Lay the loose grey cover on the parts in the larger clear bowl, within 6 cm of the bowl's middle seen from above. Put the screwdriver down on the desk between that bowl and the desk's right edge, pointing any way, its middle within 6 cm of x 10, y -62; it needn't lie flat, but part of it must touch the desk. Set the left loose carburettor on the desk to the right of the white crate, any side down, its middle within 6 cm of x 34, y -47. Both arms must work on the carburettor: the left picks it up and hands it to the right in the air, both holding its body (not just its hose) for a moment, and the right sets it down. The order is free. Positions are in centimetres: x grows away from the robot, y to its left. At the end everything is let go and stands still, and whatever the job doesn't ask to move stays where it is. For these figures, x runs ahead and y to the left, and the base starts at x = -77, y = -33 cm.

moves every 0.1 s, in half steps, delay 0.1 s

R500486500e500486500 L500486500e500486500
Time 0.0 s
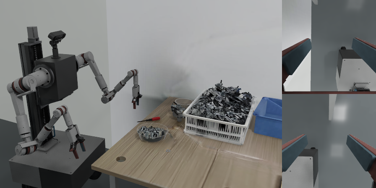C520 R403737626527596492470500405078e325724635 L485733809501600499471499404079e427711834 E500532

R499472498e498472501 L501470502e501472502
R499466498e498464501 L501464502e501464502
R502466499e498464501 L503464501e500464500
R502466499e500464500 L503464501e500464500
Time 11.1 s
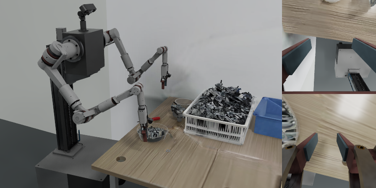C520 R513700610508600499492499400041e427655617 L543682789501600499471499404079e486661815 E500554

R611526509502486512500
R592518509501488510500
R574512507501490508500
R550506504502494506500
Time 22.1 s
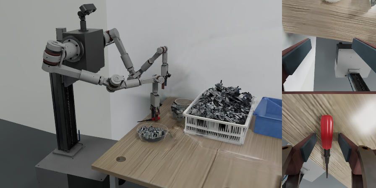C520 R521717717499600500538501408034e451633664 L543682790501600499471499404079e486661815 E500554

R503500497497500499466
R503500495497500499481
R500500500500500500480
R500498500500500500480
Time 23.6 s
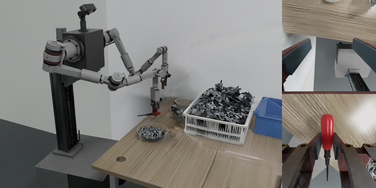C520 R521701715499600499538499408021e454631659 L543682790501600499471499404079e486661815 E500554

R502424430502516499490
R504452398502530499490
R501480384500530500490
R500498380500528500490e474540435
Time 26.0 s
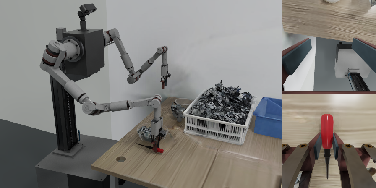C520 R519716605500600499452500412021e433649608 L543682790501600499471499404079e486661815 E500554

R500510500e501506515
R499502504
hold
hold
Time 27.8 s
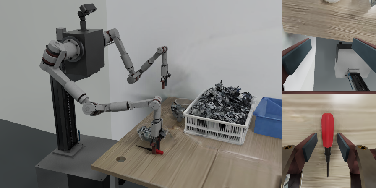C520 R518715606499600500453500412044e433649609 L543681789501600499471499404079e486661814 E500554

R503426501 L503504484
R506414511503494495500 L505504477499496498500
R508410523503486491500 L508504472501494496500
R509432527506472481500 L509506465501496496500
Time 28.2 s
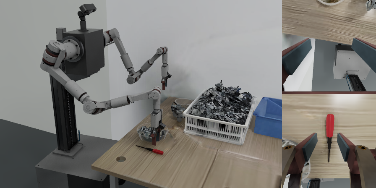C520 R519697609502600501457502410044e433648608 L545682785503600499474500403079e485661811 E500554

R510454530510460473500e465530495 L509508459499496496500
R504464532511456471500e459534497 L510508454499494496500e490502463
R504468539513456470500 L511510450498492494500e489500460
R504470539511458471500 L511510444498492494500
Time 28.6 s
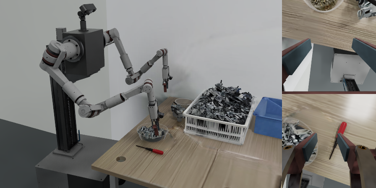C520 R521688617522597514492517402044e428652606 L548684775508600498479500402079e484662805 E500554

R505468540509458472500 L513508445500492494500
R506468542509456472500 L513510445500492494500
R506468542511456471500 L511510446498494494500
R505470540512458473500 L512510448498494494500
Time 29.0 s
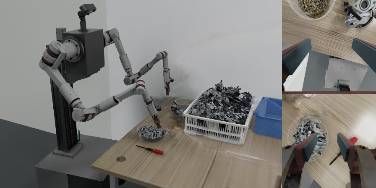C520 R523680627535588532531522407044e421655604 L550687763512599498485500401079e482661798 E500554

R505468540512458473500 L512510448500492494500
R506468542512456473500 L511508452501492496500
R506468542511456471500 L510506454499494496500e511492496
R506468542511458471500 L508506461499496496500e512494504
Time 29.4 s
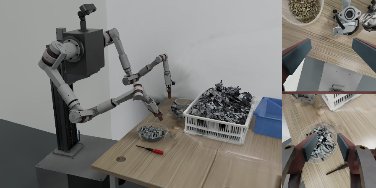C520 R524672638538574555569517430044e420656604 L553689751517599498492500400079e482660793 E500554

R506468542512458473500 L509506470501496496500
R506468542510458473500 L508506472
R507468540511460475500 L504504475499496498500
R506474532508468480500 L504502480e511494509
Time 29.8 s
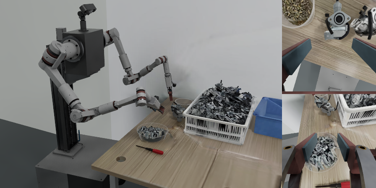C520 R525666646532562572589506455044e422655604 L555690746519598499495500400079e484659793 E500554

R504480526507476483500 L503502484501498497500e516494516
R502486518505484490500 L504502494
R501492510503490495500 L503502495
R501494504501496497500
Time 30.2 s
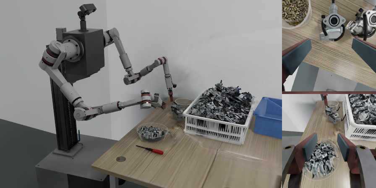C520 R525663650528557577594500466044e425653605 L555690744520598500495501400079e485658793 E500554

hold
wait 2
L504510501
L509520503497498499500
L511538503
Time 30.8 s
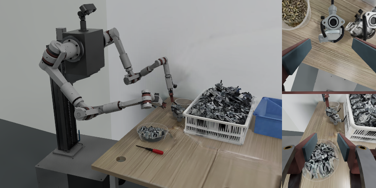C520 R525663650528557577594500466044e426653605 L557693743521598498496499400079e485659795 E500554

L513554502
L509550503e504504524
L505540503e506502525
L505528503
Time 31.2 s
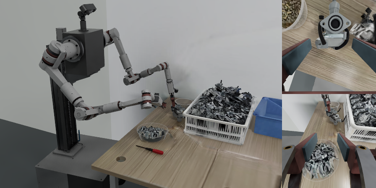C520 R525663650528557577594500466044e426653605 L559702744521598498496499400079e484660798 E500554

L505522503
L503512501500500500460
L500504500500500500460
L500500500500500500460
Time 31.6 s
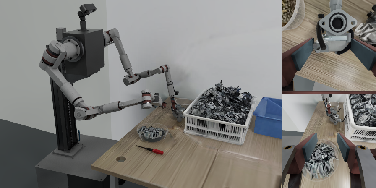C520 R525663650528557577594500466044e426653605 L560705744521598498496499400066e484661799 E500554

L498500501501500502460
L498500501501500502460
L501500502500500500460
hold
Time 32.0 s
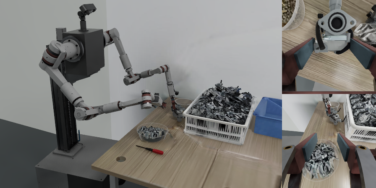C520 R525663650528557577594500466044e426653605 L559705744520598499496500400066e485660798 E500554

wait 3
L500486500
L500474500
L501444497
L501416497
L501394491
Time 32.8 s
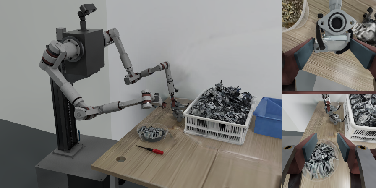C520 R525663650528557577594500466044e426653605 L559694744520598499497500400066e488657796 E500554

L499380485
L495406466499518498490e543456484
L490438451499536498490e539464496
L487464449501548497490
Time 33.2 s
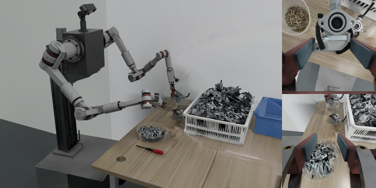C520 R525663650528557577594500466044e426653605 L557674736519598495477500403066e496649792 E500554

L487480448499556498490
L483492442500556500490
L481498437500554500490
L480500433500556500490
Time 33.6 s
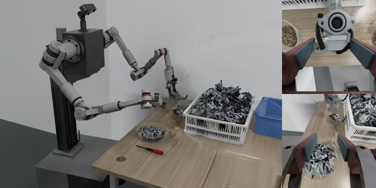C520 R525663650528557577594500466044e426653605 L553673723515598487438500422066e500644792 E500554

L480500433500556500490
L478502434500556500490e525468494
L478502434500556500490e527464491
L481500437502556499490
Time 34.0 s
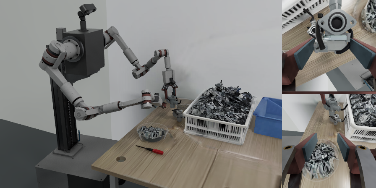C520 R525663650528557577594500466044e426653605 L548674710509598482412499452066e504638789 E500554

L480500435502556499490
L480500433500556500490
L480500433500556500490
L480500435500554500490
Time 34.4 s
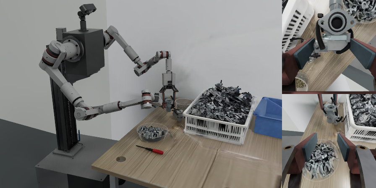C520 R525663650528557577594500466044e426653605 L543675695500598480400499495066e507629783 E500554

L479500437500552500490e515442461
L483500449500542500490e513446468
L489498461501532497490
L493498473499522498490
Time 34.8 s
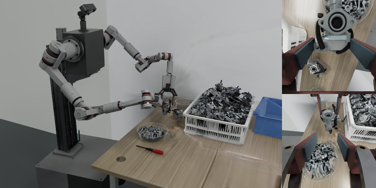C520 R525663650528557577594500466044e426653605 L539675684494598482404499528066e509620776 E500554

L494498483500514500490
L499498492e504482494
L501498497e507488502
hold
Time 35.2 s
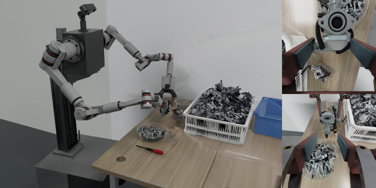C520 R525663650528557577594500466044e426653605 L539675682492598482406499535066e509616773 E500554

hold
hold
hold
R503508508
R505514515
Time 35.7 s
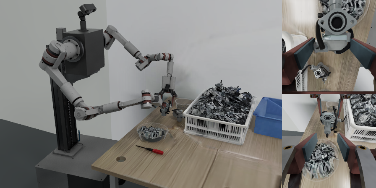C520 R526663650528557577594500466044e426653606 L539675682492598482406499535066e509616773 E500554

R510528535499502498500
R515542552
R516542554
R517538551
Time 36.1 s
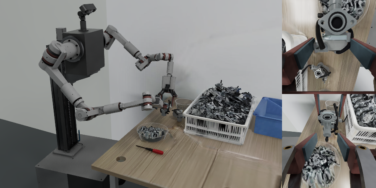C520 R529671660529557577594499465044e425656611 L539675682492598482406499535066e509616773 E500554

R513530540
R508522531
R506516523
R504512518
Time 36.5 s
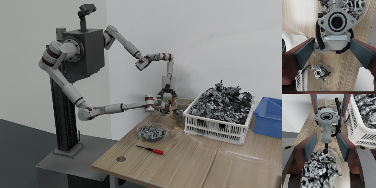C520 R531676667529557577594499465044e426657615 L539675682492598482406499535066e509616773 E500554

R503506509500500500460
R501500502500500500460
R500500500500500500469
R500500500499500498476
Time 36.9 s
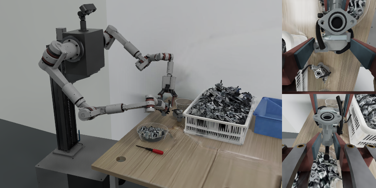C520 R532676667529557577594500465025e426657616 L539675682493598482406499535066e509616773 E500554

R500500500499500498476
R500500500500500500476
hold
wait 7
L500500500500500500514
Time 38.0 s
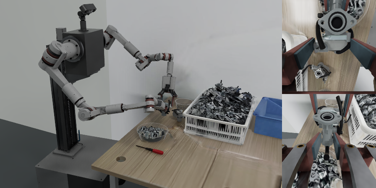C520 R532676668529557577593500464025e426658616 L539675682493598482406499535066e509616773 E500554

L500500500500500500513
L499498498500500500511
hold
hold
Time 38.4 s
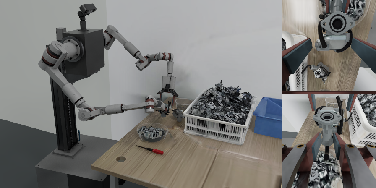C520 R531678667529558577594500465026e426658616 L539675681493598482406499534077e509616773 E500554

hold
hold
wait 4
L501490504
L502478506
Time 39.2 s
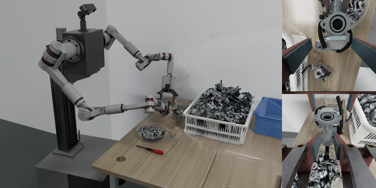C520 R531678667529558577594500465026e426658616 L539673681493598482406499535077e510615773 E500554

L504450513
L507428521
R503500489 L517442558
R507500477 L521464594
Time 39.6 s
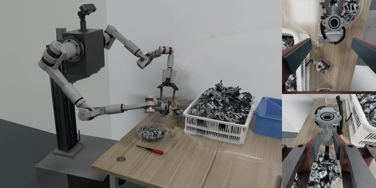C520 R531678667529557577594500465026e426657615 L540662688493598481406500535077e513614779 E500554

R513500451 L523486606
R518500428 L521498605
R528502408 L517502587
R536502395 L515502569
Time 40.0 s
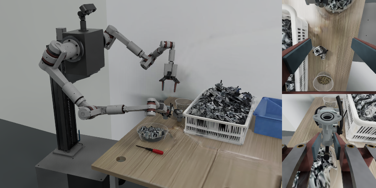C520 R536678650529557577594500465026e430651609 L545660711493598482406500535077e517619795 E500554

R551506401500512500490 L510500547
R563512411500524500490 L505500528
R569522430500540500490 L502500512
R574526444500552500490
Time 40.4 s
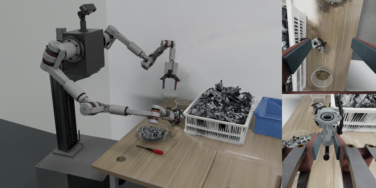C520 R552681631547557567582500443026e432647606 L546660716493598481406500534077e518620801 E500554

R574534456500552500490
R576536464501552502490
R564544472500542500490
R552552478500532500490
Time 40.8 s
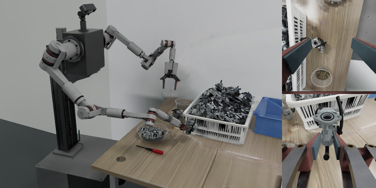C520 R566689623566557548559499419026e429652609 L546660716493598481406500534077e518620801 E500554

R528562489501518502490
R511566501
R503554501
R499534503
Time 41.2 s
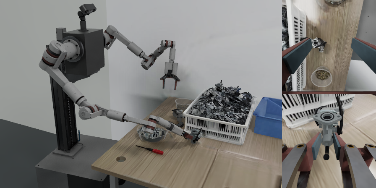C520 R570703622570558543552500415026e430653613 L546660716493598481406500534077e518620801 E500554

R500524500
R501522502
R501520502 Le496508495
R500518500 Le496508495
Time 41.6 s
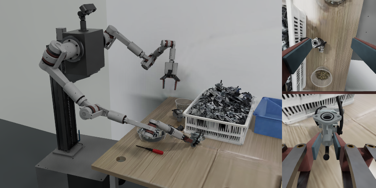C520 R570706622570557543552500415026e430653614 L546660717493598482406499534077e518620801 E500554

R498510501
hold
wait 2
R500502500500498500522
R500502500500498500522
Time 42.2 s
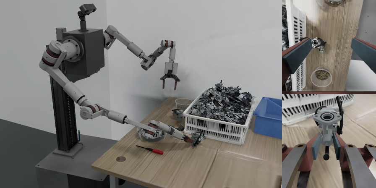C520 R571706622570557543552500415035e431653614 L546660716493598481406499534077e517621800 E500554

R500502500500500500518
hold
hold
hold
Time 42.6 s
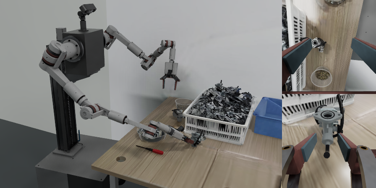C520 R571706622570557543552500415045e430653614 L546660716493598481406499534077e517621800 E500554

hold
R492494496
R487488492
R473476482
R459466472
R451456466
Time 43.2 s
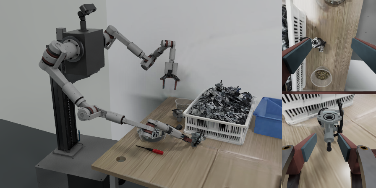C520 R564700618570557544553500415045e424656611 L546660717493598481406499534077e517621800 E500554

R448446465
R456454470
R467462477
R478474484
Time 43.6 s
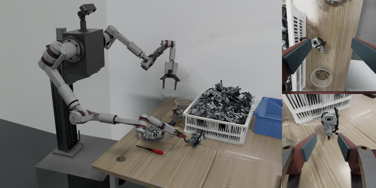C520 R555691613570557544553500415045e418659607 L546660716493598481406499534077e517621800 E500554

R488484489
R494494496
hold
hold
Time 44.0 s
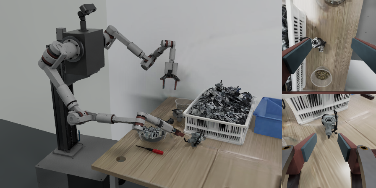C520 R554690612570557543553500415045e416659605 L546660716493598481406499534077e517621800 E500554

hold
hold
hold
hold
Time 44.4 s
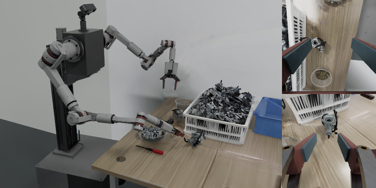C520 R554690612570557543553500415045e416659605 L546660716493598481406499534077e517621800 E500554

hold
hold
hold
hold
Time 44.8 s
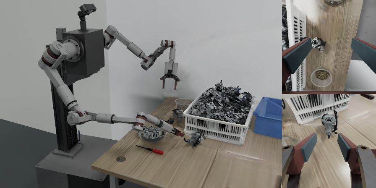C520 R554690612570557543553500415045e416659605 L546660716493598481406499534077e517621800 E500554

hold
hold
hold
hold
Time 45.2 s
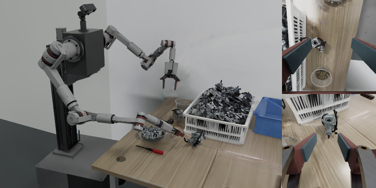C520 R554690612570557543553500415045e416659605 L546660716493598481406499534077e517621800 E500554

done
